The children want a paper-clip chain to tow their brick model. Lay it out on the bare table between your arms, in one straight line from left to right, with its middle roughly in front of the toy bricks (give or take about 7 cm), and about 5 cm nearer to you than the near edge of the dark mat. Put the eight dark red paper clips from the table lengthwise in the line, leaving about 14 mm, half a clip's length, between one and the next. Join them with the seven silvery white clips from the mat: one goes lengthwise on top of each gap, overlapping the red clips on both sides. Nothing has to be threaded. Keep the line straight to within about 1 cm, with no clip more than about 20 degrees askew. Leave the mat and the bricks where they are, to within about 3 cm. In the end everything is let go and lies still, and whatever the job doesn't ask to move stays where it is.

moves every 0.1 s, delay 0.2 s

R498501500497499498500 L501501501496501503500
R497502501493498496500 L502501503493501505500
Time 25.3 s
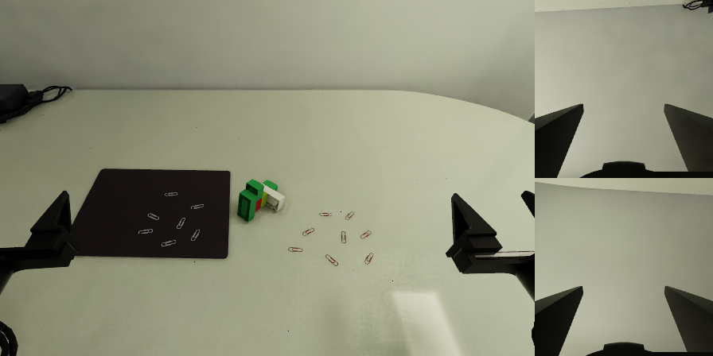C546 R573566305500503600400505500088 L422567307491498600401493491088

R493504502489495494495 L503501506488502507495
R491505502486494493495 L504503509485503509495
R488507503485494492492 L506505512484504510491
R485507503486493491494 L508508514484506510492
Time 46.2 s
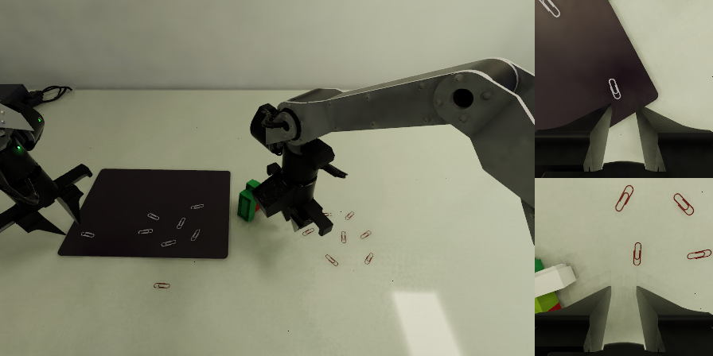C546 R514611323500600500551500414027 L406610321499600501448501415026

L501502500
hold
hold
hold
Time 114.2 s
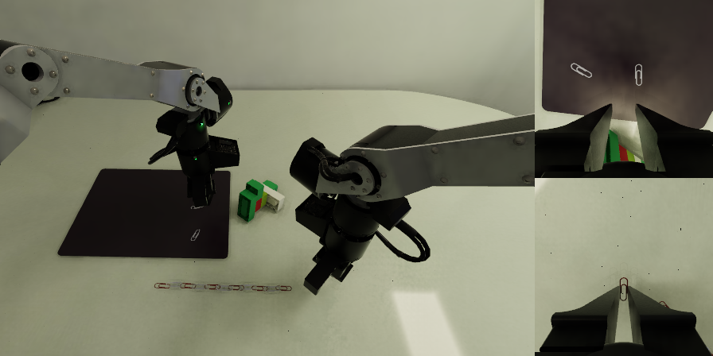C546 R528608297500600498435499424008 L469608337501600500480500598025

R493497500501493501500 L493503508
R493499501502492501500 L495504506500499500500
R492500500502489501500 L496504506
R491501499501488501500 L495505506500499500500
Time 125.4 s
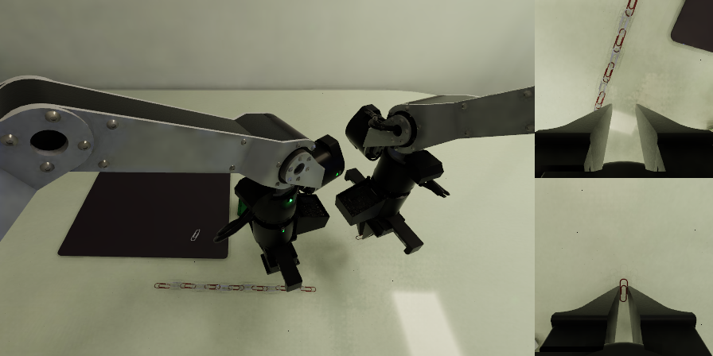C546 R546608314500600500532500405008 L501607302501600500466500594025

R490495486501506500500 L475497518500486500500
R489496484501509500500 L471498519501485500500
R491496487500505500500 L475499516501488500500
R491497487501505500500 L475500516501487500500
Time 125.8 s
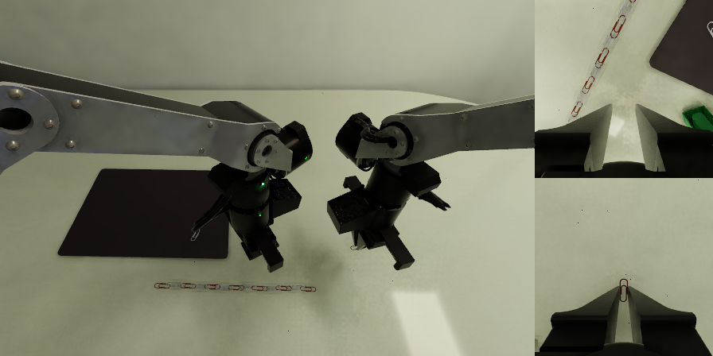C546 R541608307500600499521499402008 L491607308500600500449500586025

R490499486501508500500 L474501517501486500500
R490499487501505500500 L475501516500487500500
R493500490501505500500 L479502514500488500500
R494500492501506500500 L482503512501489500500
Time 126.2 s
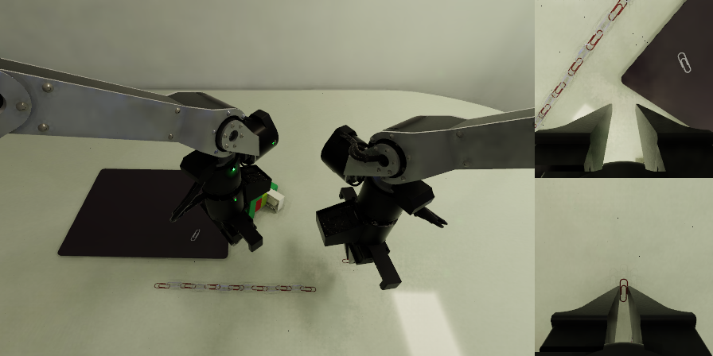C546 R536609302500600499512499401008 L482607314500600500435500576025

R495500493501505500500 L484503510501490500500
R496500495501504500500 L486503508500492500500
R497499496 L490501507501494500500
R498499497501502500500 L492502506501494500500
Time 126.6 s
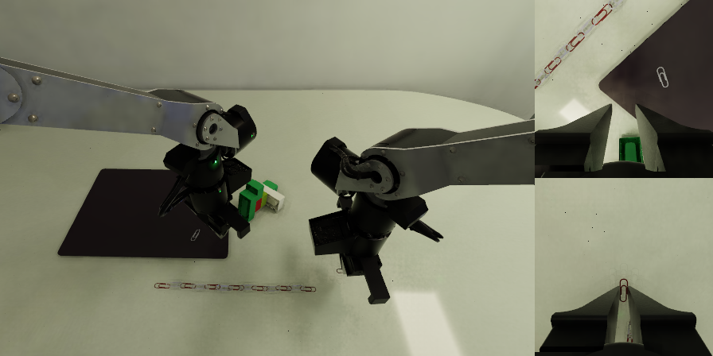C546 R534610298500600499504499400008 L477609318501600500426500568025

R498499498501504500500 L493503505500493500500
R498500498501504500500 L492503505500492500500
R498500498501504500500 L492503505500492500500
R498500498501504500500 L492504504500493501500
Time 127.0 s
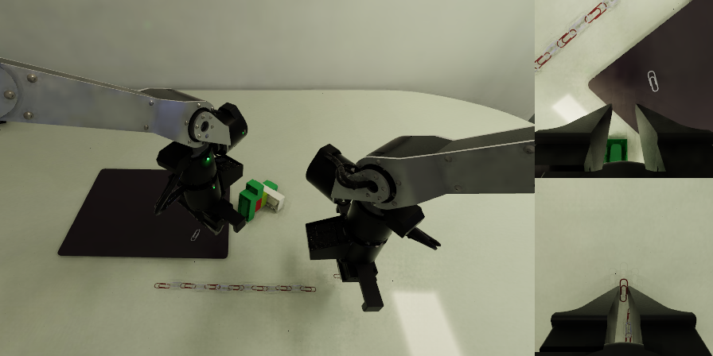C546 R533611297500600499500499400008 L474609320501600501421500561025

L495503503500495501500
R500498501 L497502501
R501497502 L498501501
R501497502 L498501501
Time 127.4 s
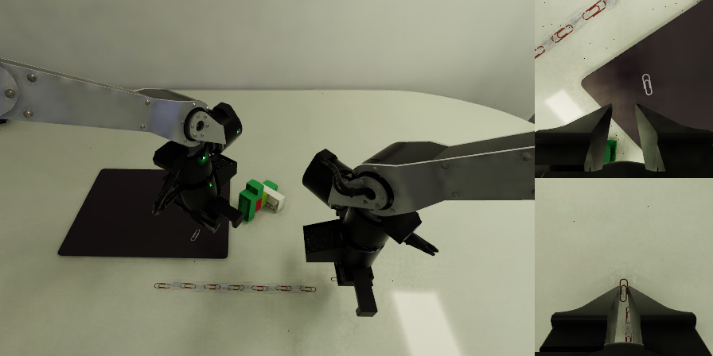C546 R532612296500600499497499400008 L473610321501600501417500556025

R501497502 L498501501
R501497502 L498501501
R501498501
R501498501
R500498501
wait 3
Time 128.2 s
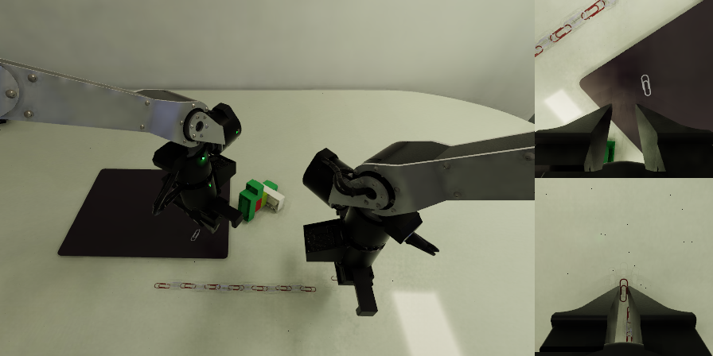C546 R532612296500600500497500400008 L473610321500600501417500556025

R496503497 L494502500500496500500
R493506494 L487505500500492500500
R493510493 L482507499500490500500
R495514494 L482507499500490500500
R499515495 L487507499500490500500
R500513496 L491507500501490499500
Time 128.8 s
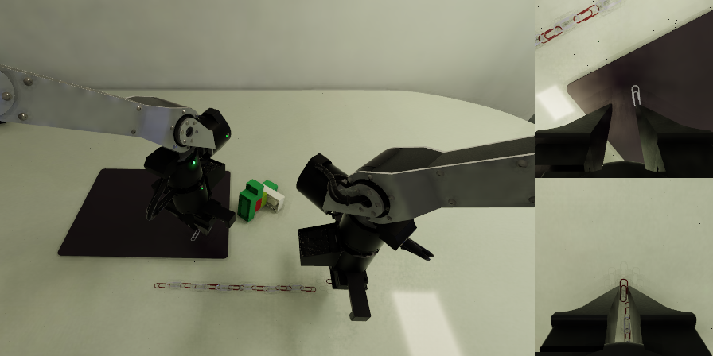C546 R529614295499600501496501400008 L467614321500600500410500545025

R501509497 L496507500501495499500
R500506498 L499507499
R500504498 L501505499
R500503498 L501504499
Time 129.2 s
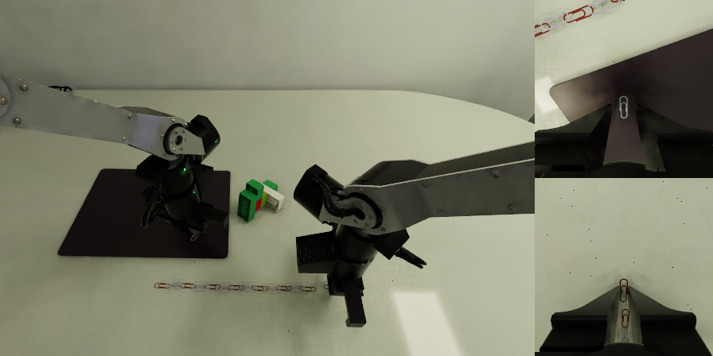C546 R529617294499600500496500400008 L465616321501600501407500537025

R500503498 L501503499
R500502498 L501502500
R500502498 L501502500
R500502499 L501502499
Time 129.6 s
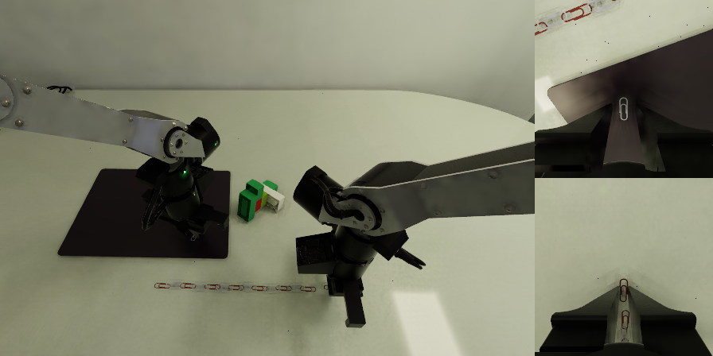C546 R529617294499600500496500400008 L465617321501600501407500537025

R500502500499500500520 L501502500
R500501500499500500520 L501502500
R500500500500500500513 L501502500499500500481
L501502500499500500481
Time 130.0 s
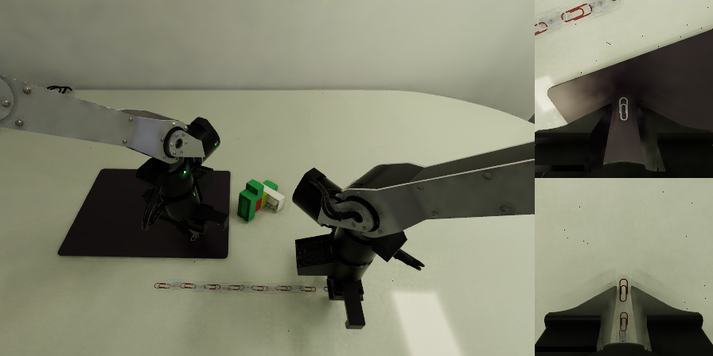C546 R529618294500600500496500400025 L465617321501600501407500537025

R500494500 L500502499499500500488
R500489500 L499502497
R502482501 L500498497
R502477503 L500493497
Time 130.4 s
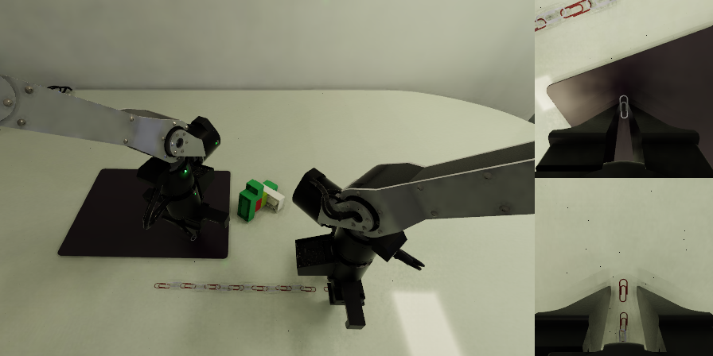C546 R530617294500600499496499400027 L465617322501600502407500537009

R508475504 L502486497499507500500
R515475505 L504480497500513500500
R523480506 L514475498502516499500
R528484506 L521473496502518499500
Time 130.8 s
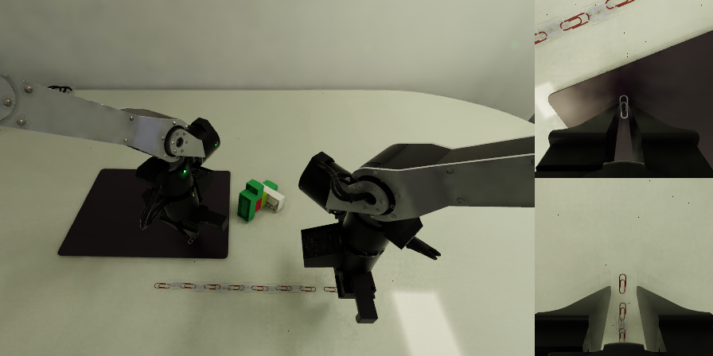C546 R533609294500600499497499400027 L464616320499600499410500544009

R532490506 L530477491502520499500
R535494504 L534481489502519499500
R534498503 L537486486501519499500
R533499503 L538489486501519499500
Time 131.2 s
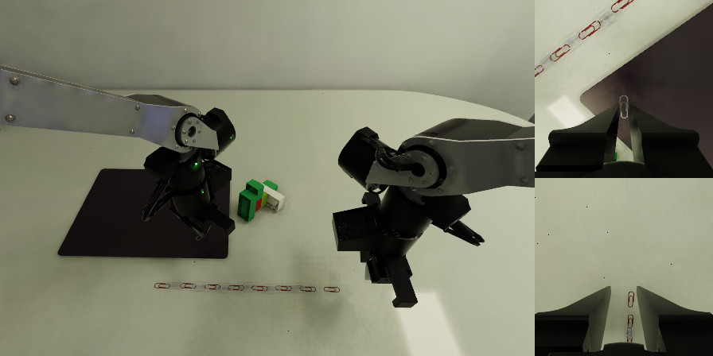C546 R545604297500600501498501400027 L473609316499600499424500565009

R522500501 L526492490501513499500
R522500502 L526495490501513499500
R527499503 L530495488501516499500
R522499502 L526495489500513500500
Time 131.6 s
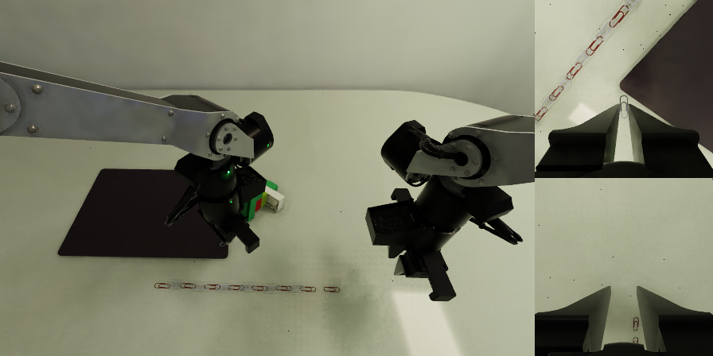C546 R555604298500600501498501400027 L484608312500600500438500578009

R521499501 L526495489500513500500
R526500503 L531495488500516499500
R521500502 L526495489501513499500
R521500502 L527497488501513499500
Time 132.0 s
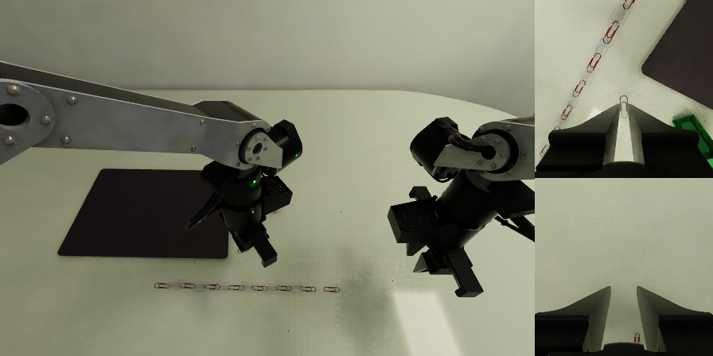C546 R565604300500600501498501400027 L494608307500600500454500589009

R523500502 L528498489500514500500
R522499503 L525498490500512500500
R517499503 L521499491500511499500
R515500502 L518499492501511499500
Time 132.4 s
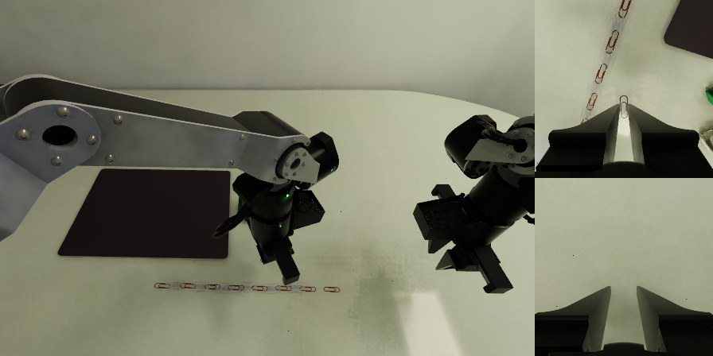C546 R573604300500600501497501400027 L504609303500600500469500595009

R513500502 L517499493500510499500
R511500502 L515498494500508499500
R508499502 L511497496500506499500
R506499502 L509498496500507500500
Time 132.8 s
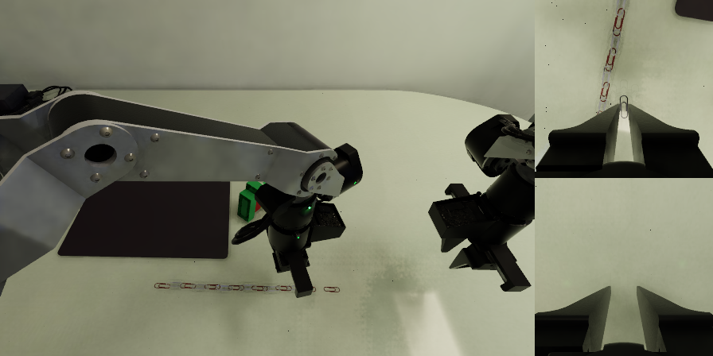C546 R578604301500600500497500400027 L509610300500600500481500598009

R506500501 L508498496500507500500
R506500501 L508499496501508499500
R506500501 L508498496501508499500
R506499502 L508498496500507499500
